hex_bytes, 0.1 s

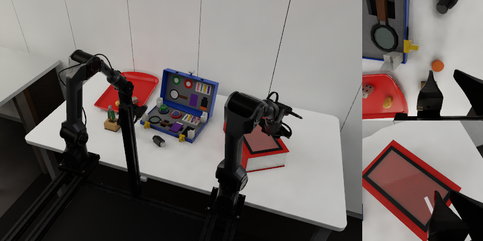R 384 839 933, 31 87 39, 77 0 -64, 25. L -239 934 1092, 0 100 -1, -32 -1 -95, 52. Camera 991, 0 63 77, 100 -1 0

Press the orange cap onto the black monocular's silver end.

800800800800800800BEF8037FC861800800800788
